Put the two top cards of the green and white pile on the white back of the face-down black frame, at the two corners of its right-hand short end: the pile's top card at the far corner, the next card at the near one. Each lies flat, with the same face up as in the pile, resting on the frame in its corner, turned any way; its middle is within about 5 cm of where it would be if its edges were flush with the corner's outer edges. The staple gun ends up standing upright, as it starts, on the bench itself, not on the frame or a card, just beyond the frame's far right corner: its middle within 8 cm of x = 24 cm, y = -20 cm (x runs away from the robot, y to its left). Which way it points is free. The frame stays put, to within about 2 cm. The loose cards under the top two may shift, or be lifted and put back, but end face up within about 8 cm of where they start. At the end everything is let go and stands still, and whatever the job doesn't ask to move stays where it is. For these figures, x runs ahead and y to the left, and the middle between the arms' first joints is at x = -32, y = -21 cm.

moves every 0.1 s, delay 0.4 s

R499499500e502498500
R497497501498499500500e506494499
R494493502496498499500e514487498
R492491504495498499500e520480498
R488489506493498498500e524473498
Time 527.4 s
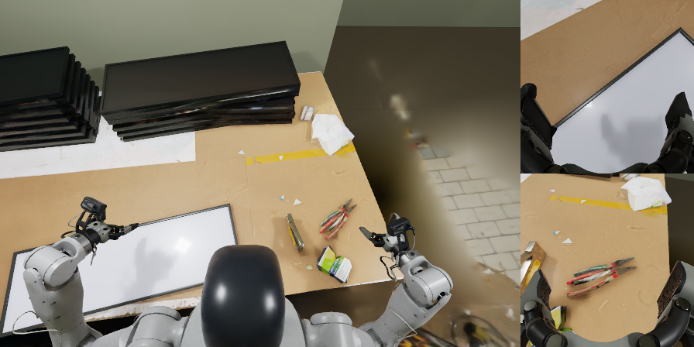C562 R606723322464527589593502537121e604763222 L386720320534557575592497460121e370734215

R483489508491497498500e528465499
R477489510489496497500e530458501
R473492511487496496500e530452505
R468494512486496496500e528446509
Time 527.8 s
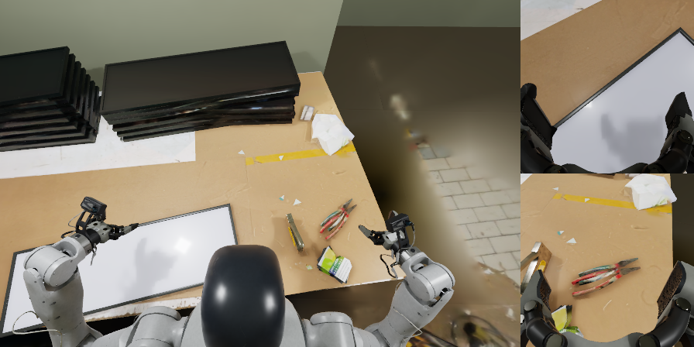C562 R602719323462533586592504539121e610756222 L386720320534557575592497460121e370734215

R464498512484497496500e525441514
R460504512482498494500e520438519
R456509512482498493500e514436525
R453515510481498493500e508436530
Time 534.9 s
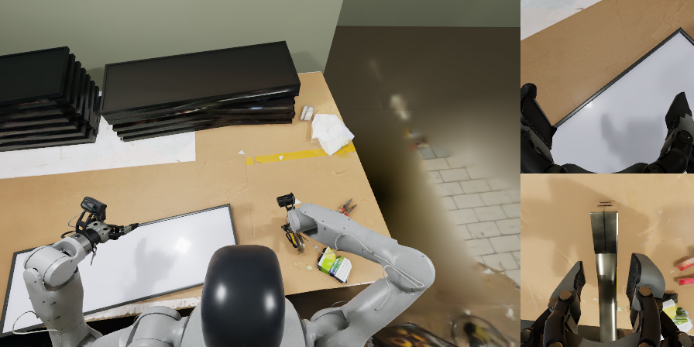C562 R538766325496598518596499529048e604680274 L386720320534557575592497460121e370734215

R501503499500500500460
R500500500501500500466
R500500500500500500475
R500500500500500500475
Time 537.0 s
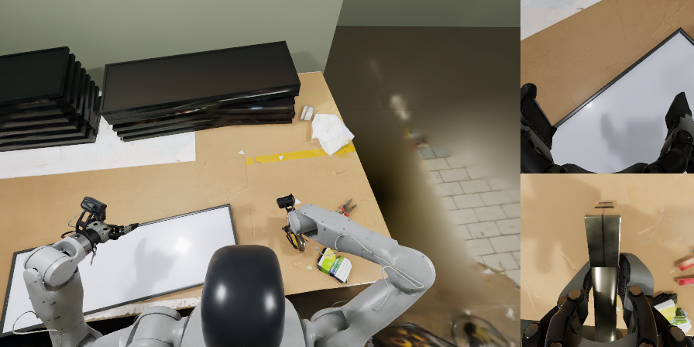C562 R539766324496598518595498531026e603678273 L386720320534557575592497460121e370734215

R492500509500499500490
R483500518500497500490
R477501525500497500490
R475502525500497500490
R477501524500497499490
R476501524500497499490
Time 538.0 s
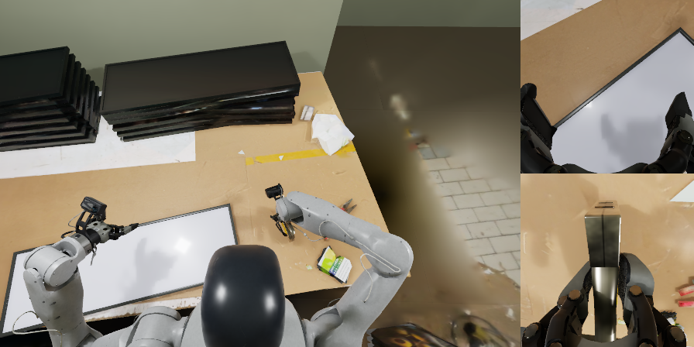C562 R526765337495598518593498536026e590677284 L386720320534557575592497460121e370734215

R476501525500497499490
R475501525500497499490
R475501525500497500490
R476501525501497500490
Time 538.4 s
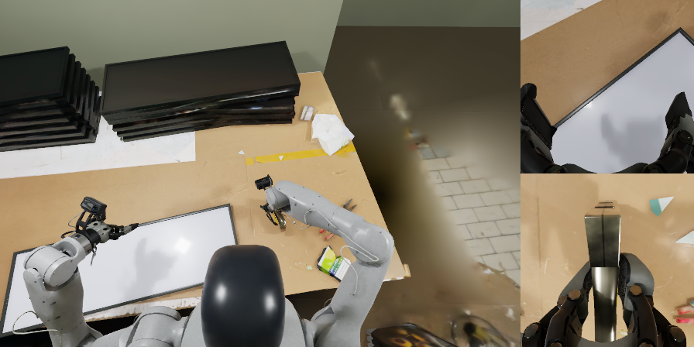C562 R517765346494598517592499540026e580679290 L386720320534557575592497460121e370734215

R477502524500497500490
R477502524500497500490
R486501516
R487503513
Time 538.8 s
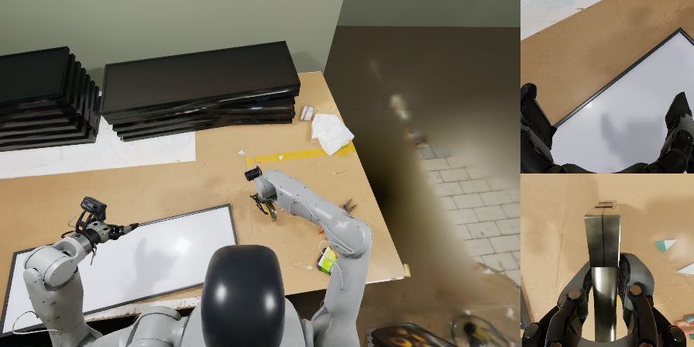C562 R507765356493598517590499544026e568682295 L386720320534557575592497460121e370734215

R487504514500498499490
R486504515
R492503509
R496506507
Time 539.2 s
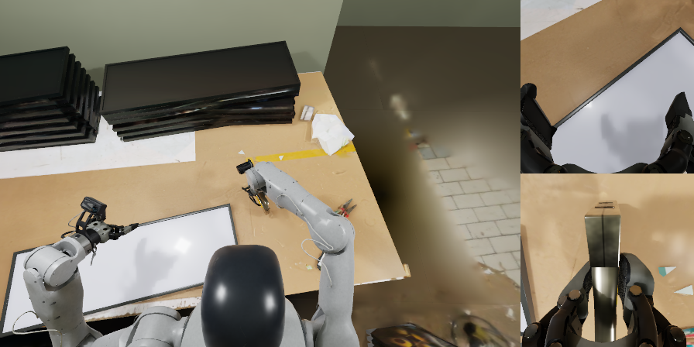C562 R499765364492598517588499547026e556687298 L386720320534557575592497460121e370734215

R497508506
R497509506
R497508505
R499506504
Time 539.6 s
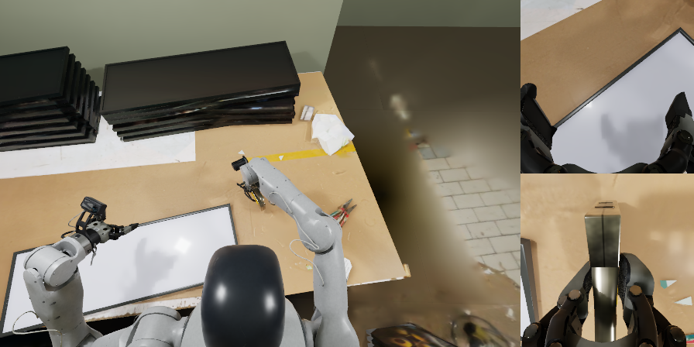C562 R495766368492598517587499549026e550691299 L386720320534557575592497460121e370734215

R500504502
R501505502
R502506502
R502507501
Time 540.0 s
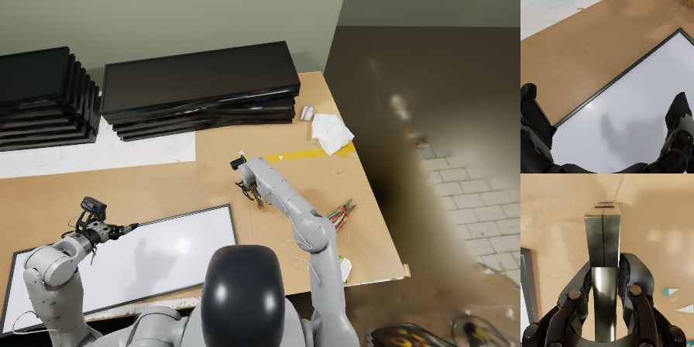C562 R493769370492598517587499549026e546694300 L386720320534557575592497460121e370734215

R501506502
R501504502500499500540
R502502501500499500540
R503502501500500499534
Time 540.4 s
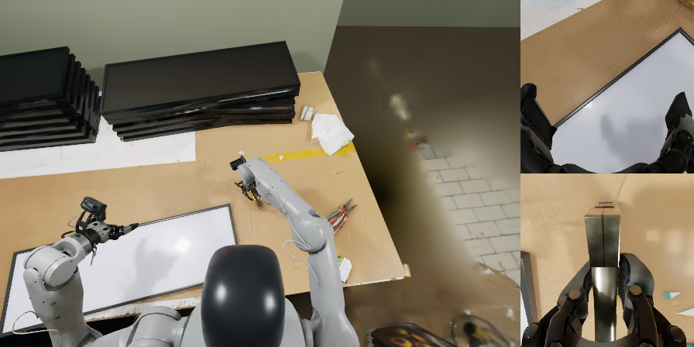C562 R492770370492598517587499549026e545695300 L386720320534557575592497460121e370734215

R503502500500500499514e497497499
R502503500
R502502500
hold
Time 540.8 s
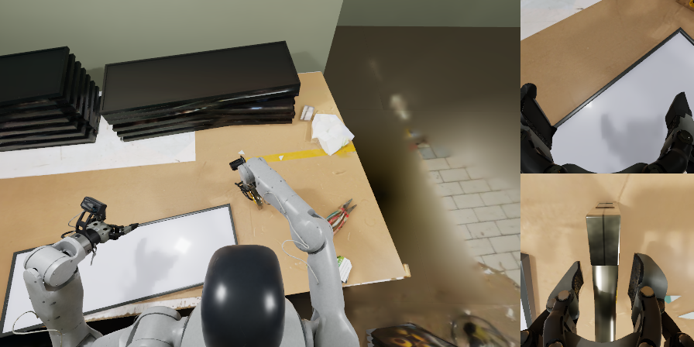C562 R492771371491598517587499550058e545696300 L386720320534557575592497460121e370734215

hold
hold
hold
hold
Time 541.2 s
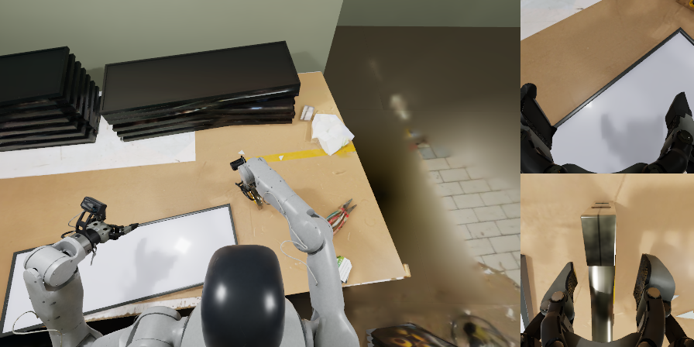C562 R493771371492598517587498550066e544695300 L386720320534557575592497460121e370734215

hold
hold
hold
R500487500
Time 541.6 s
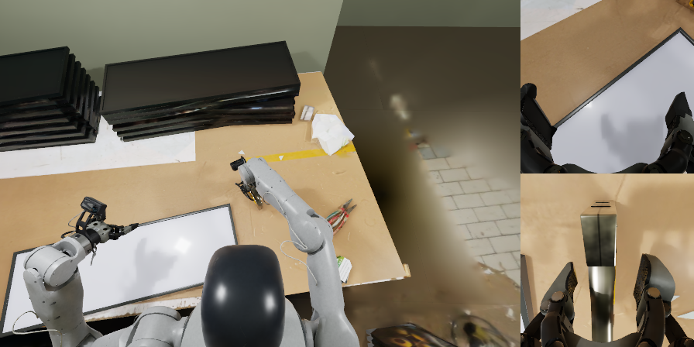C562 R493772371492598517587498549066e544695300 L386720320534557575592497460121e370734215

R500474500
R500458501
R499448502
R504453498501499500500
R508463493500498500500
R518477485499497500500
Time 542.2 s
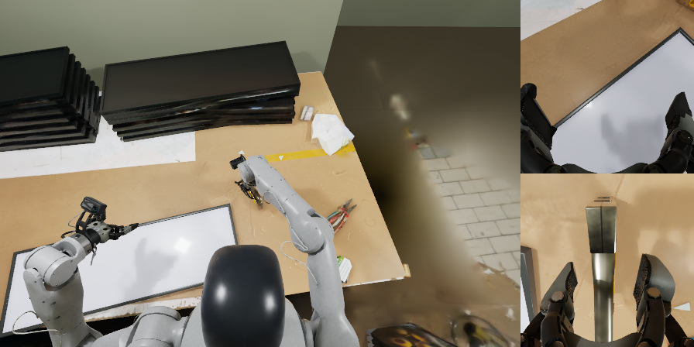C562 R493763370493598516587498550066e544691299 L386720320534557575592497460121e370734215

R525486481499497500500
R529493476499497499532
R529496476499498499532e534474485
R529498477499498499521e530477484
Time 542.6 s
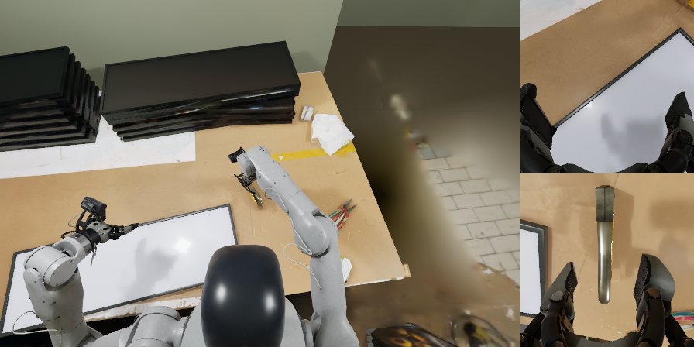C562 R496748367493598516585498553066e549682296 L386720320534557575592497460121e370734215

R532499478500497499505
R530500476499497500500
R529500476499497499500
R529500477499497499500
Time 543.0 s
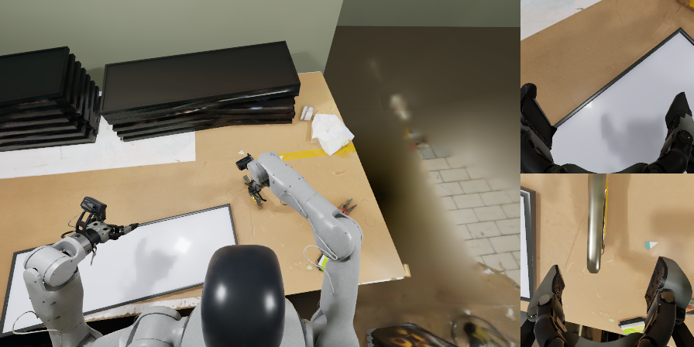C562 R506747357494599514582497556097e562674292 L386720320534557575592497460121e370734215

R529501476499497499500
R529502477499497500500
R528503477499497500500
R529503477499498499500e525493479
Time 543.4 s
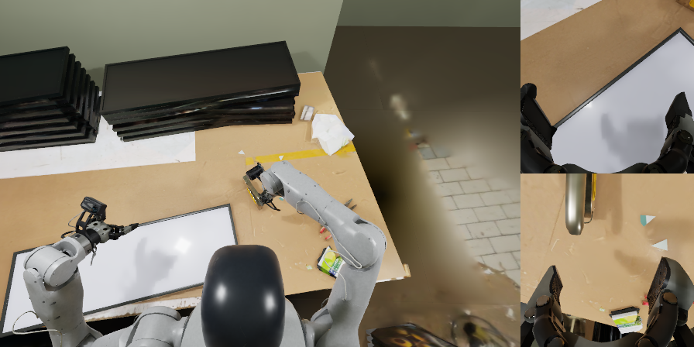C562 R518748347494599512579497561098e574668286 L386720320534557575592497460121e370734215

R527503477499497499500e523494479
R527503477500497500500
R528504476500497500500
R527504476499498500500
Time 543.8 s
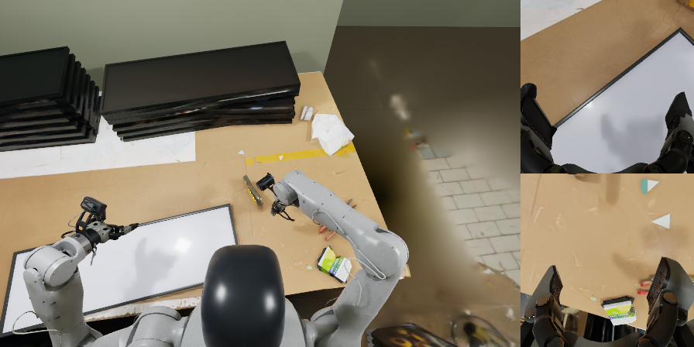C562 R527749339495599510577497564098e583666280 L386720320534557575592497460121e370734215

R527505476499498499500
R528506476499497499500
R526506476499497500500
R526506476499497500500
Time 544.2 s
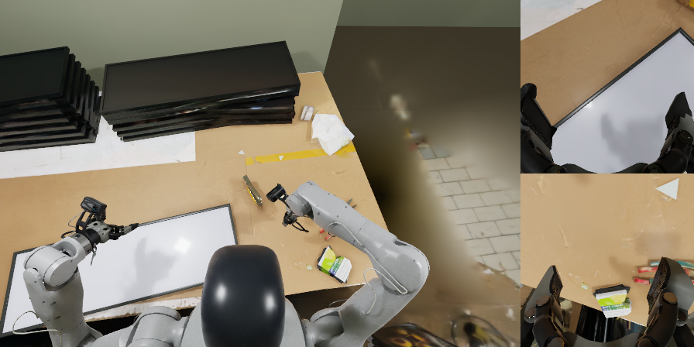C562 R538751330495599509573497568098e593665272 L386720320534557575592497460121e370734215

R526507476499497500500
R526507477499497500500
R526507476499497500500e519508473
R525508476499498500500e518509471
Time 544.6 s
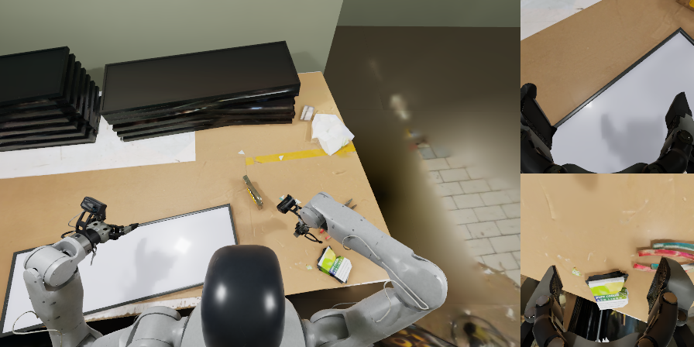C562 R549754320497600508570497572098e603667263 L386720320534557575592497460121e370734215

R525507477499498499500
R525508477499497500500
R525508477499497500500
R523508477499498500500e513514467
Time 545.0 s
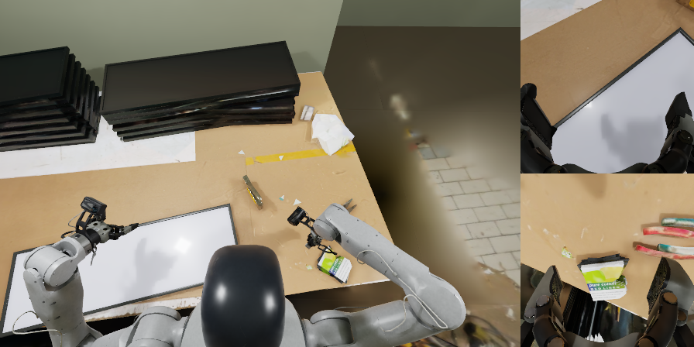C562 R560757311497600506566497575098e612672253 L386720320534557575592497460121e370734215

R522507478500497501500e507508466
R525507478500497500500
R514504487
R511504489500499500500e494488483
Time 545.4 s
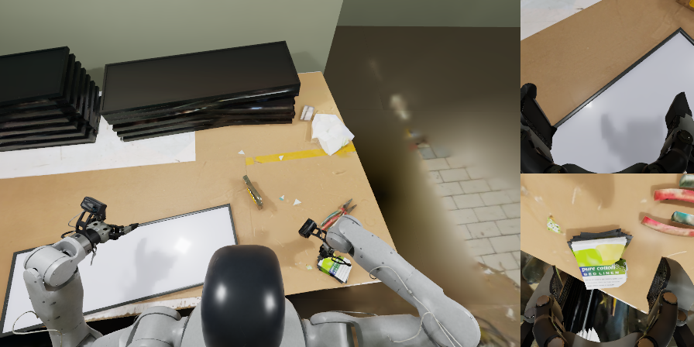C562 R572761300499600503562498579098e619679240 L386720320534557575592497460121e370734215

R514505487e489480481
R519505485499499498500
R511502493
R507504496
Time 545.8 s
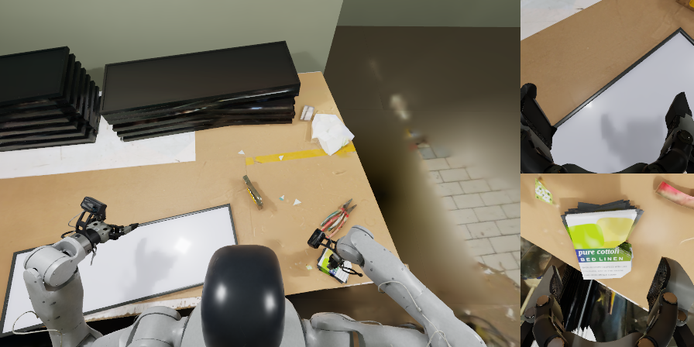C562 R578763294498600503558499581098e621680229 L386720320534557575592497460121e370734215

R507507495501499499500e496493495
R507508494e496493495
R506506494
R505504496499499500500
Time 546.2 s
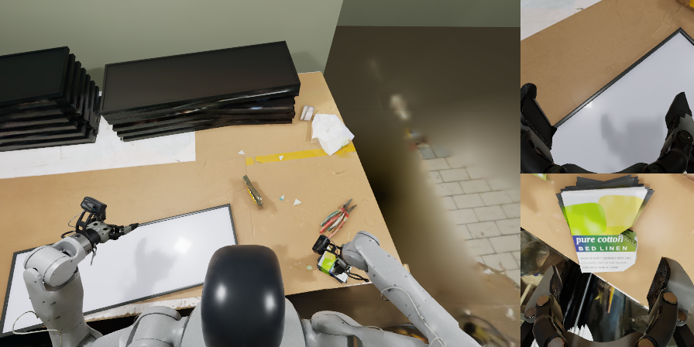C562 R583765290499600503557498582098e618676224 L386720320534557575592497460121e370734215

R503502498
R502503500
R502504501
R501506500
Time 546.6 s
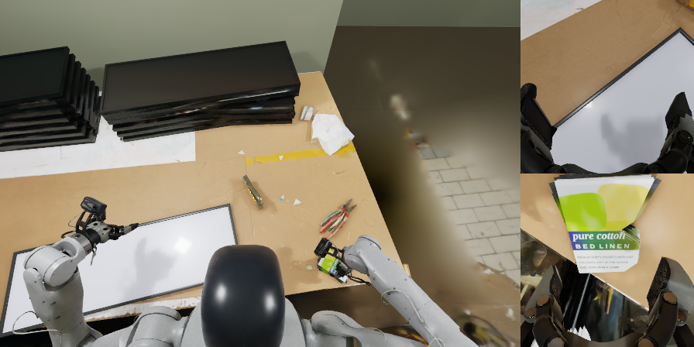C562 R585768287499600502556499583098e617675223 L386720320534557575592497460121e370734215

R501506500
R500505499
R500503500
hold
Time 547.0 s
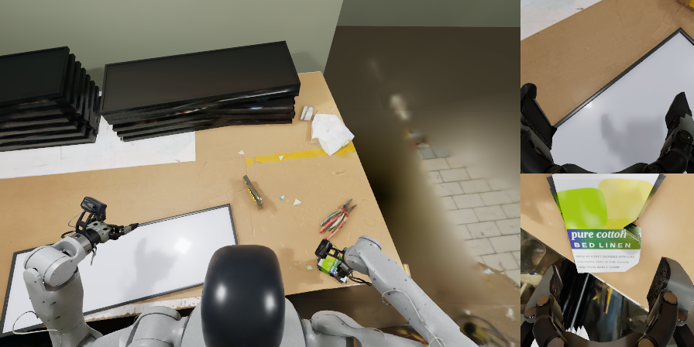C562 R586769287500600502556498583098e618675223 L386720320534557575592497460121e370734215

hold
hold
hold
hold
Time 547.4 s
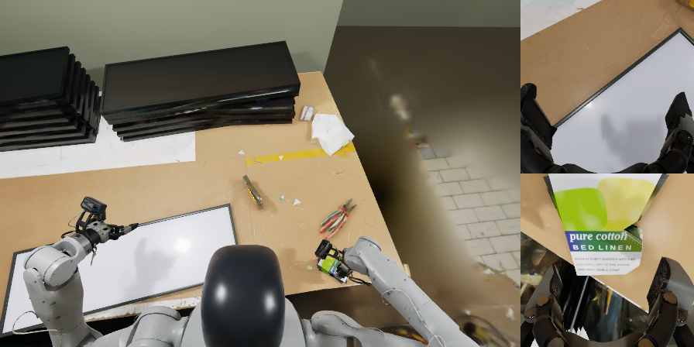C562 R586770287500600502556498583098e618676224 L386720320534557575592497460121e370734215

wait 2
R499505501
R497510501
R496512500
R496512500
R497510499
R498507498
R499503499499500500474
R499501499499500499474
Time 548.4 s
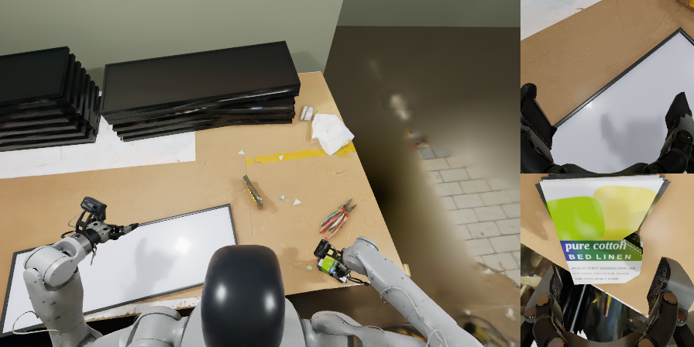C562 R586775288500600503556498583098e619678226 L386720320534557575592497460121e370734215

R499500500500500500483
R499500500500499500492
R500500499500499500492
R500500499500500500492
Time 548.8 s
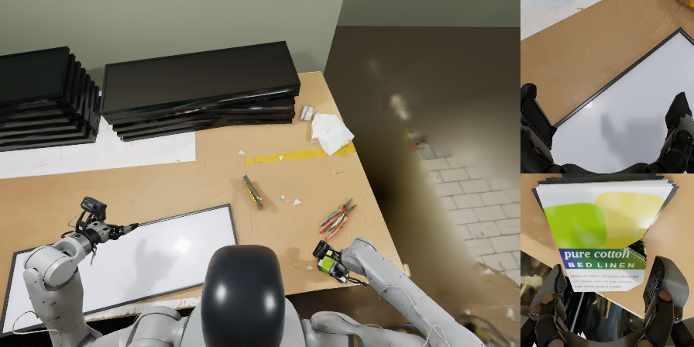C562 R585776288500600502556498583081e620679227 L386720320534557575592497460121e370734215

R500495499
R500490500
R501483501
R501479501
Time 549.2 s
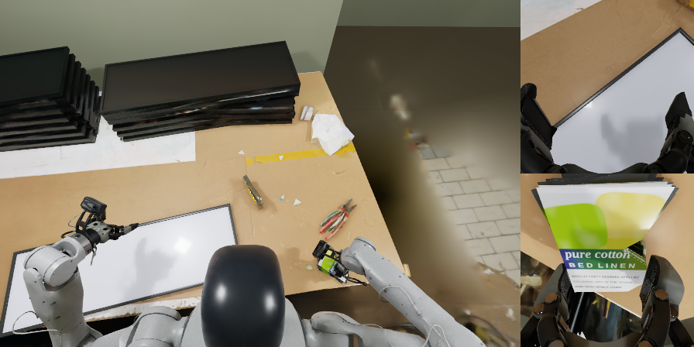C562 R585776288500600502556498583081e620679227 L386720320534557575592497460121e370734215

R502485502
R502494502
hold
hold
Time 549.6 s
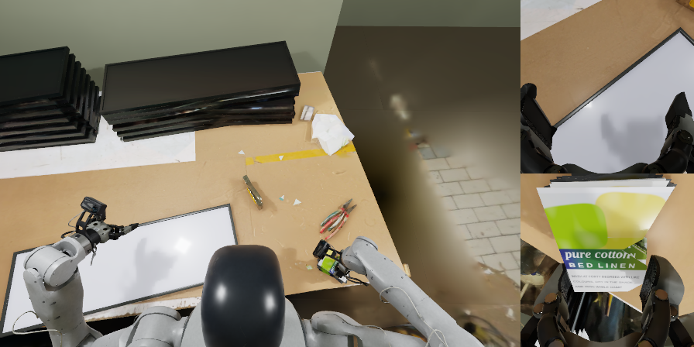C562 R585772287499600501556499583081e619677225 L386720320534557575592497460121e370734215

hold
R488499505500497500490
R476500510500495500490
R466502512500493501490
R462502511500493501490e500502538
R463502510499493501490e492490539
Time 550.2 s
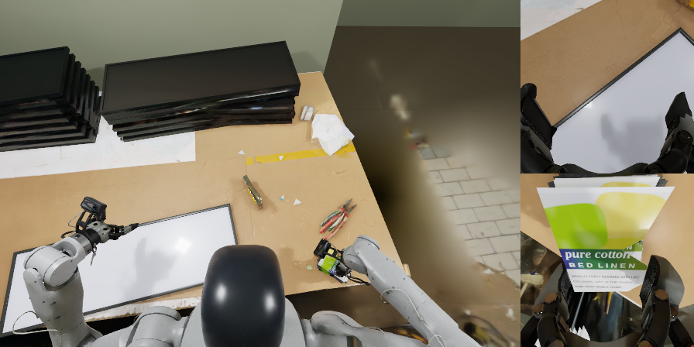C562 R585769288500600502556498583081e618676225 L386720320534557575592497460121e370734215

R467503509499492500490
R467503511499493500490
R468502510499494499490
R468502511499493499490
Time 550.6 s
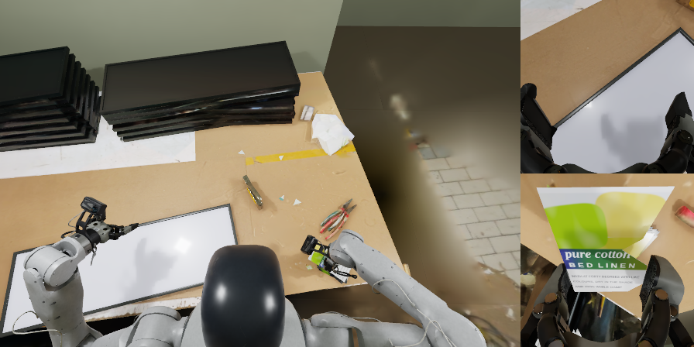C562 R570769293500600503547498588081e619678239 L386720320534557575592497460121e370734215

R467502512499493499490
R468502512500493499490
R468501512500493499490
R467501512500493500490
